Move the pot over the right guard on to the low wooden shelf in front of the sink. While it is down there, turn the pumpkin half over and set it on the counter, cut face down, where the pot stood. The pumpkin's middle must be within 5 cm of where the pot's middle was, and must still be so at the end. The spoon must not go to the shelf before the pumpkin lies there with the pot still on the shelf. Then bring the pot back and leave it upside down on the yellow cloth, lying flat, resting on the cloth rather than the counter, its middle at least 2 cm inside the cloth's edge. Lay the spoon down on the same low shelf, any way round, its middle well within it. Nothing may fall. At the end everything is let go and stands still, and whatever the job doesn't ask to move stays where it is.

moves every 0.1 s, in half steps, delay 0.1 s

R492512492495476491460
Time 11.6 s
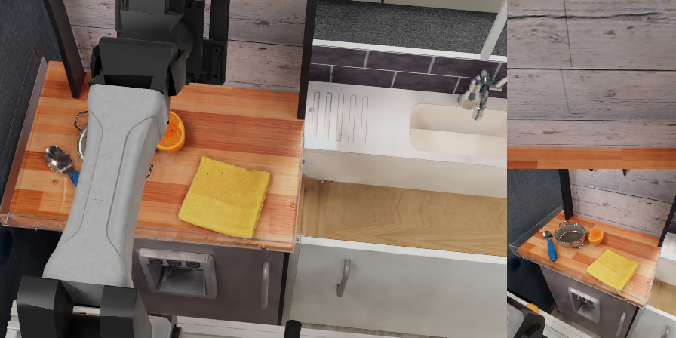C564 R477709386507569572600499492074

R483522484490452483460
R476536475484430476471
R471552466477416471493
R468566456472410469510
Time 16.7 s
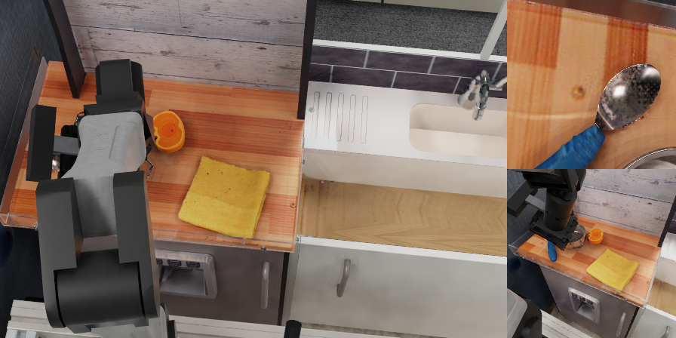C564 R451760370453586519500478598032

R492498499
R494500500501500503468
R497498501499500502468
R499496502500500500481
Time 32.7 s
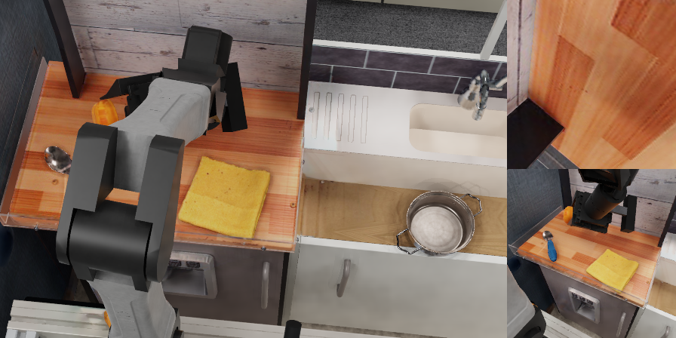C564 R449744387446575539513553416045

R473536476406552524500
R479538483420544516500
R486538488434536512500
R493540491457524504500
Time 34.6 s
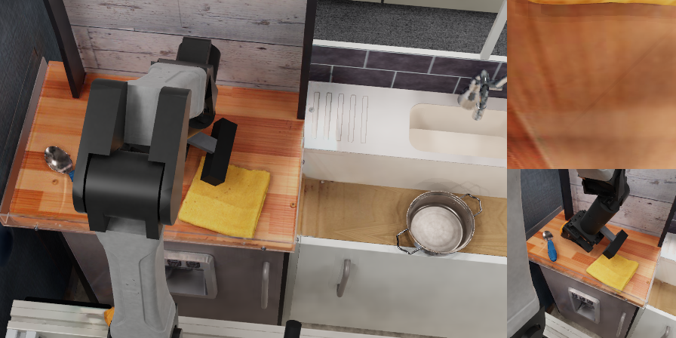C564 R447758385448584512482503402050

R502510490494500498515
R495494496
R491490496
R491490496
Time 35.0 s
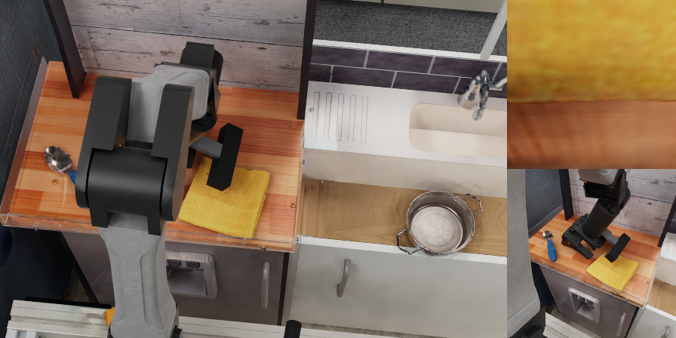C564 R449762384452587510482501402071

R493490497
R493490497
R493490497
R493492497
R494492498
R496492498
R497492501
R497492501
R498494504
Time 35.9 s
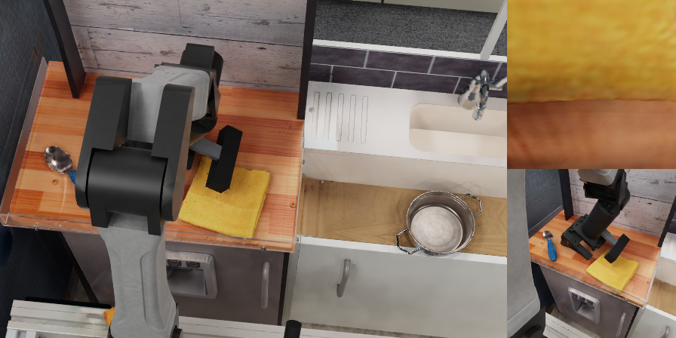C564 R448762383451586509482499402071

R500494506
R501494507
R501494507
R501496507
R500498506
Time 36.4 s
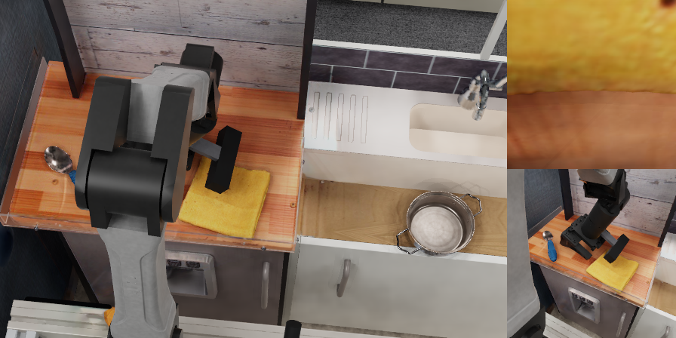C564 R448761383450586509482499402071

R500498504
R500498504
R502498505
R500498504
R500500504
R500498504
R502498505
R502498505
R500498504
R506478496500498500500
R511458489
R520428484502492496500
R530410480503490493500
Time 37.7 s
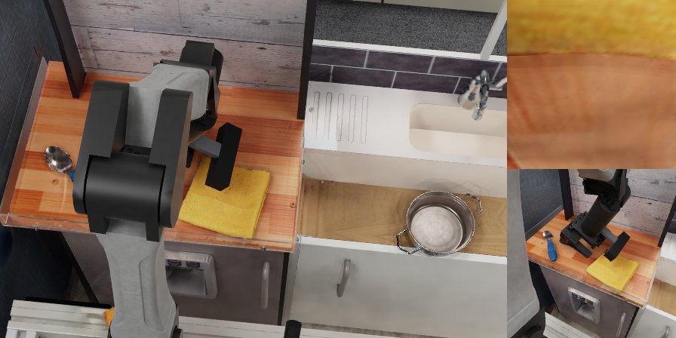C564 R448757383450586510482501402071

R568418466511480479500
R603438445515470465500
R637468427516464450500
R653488419516460442500
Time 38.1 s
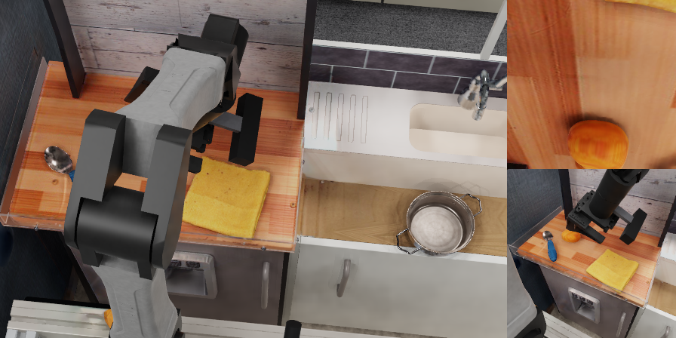C564 R459742382456588519489516402071

R656496416515458437500
R658496416516456435500
R660496422512454436500
R662498424509456437500
